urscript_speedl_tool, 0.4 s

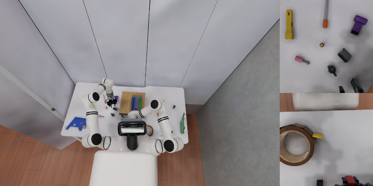R -39 1353 446, 0 97 24, -100 -1 6, 14. L -241 1287 580, 0 99 -13, 90 6 42, 26. Camera 1465, 0 88 48, 100 0 0

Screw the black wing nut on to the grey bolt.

speedl(in_tool([0.000, 0.000, 0.000, 0.00, 0.00, 0.00]), a=5) # right
rq_move(255) # right
speedl(in_tool([0.006, -0.084, 0.142, -0.27, -0.08, -1.36]), a=5) # left
rq_move(135) # left
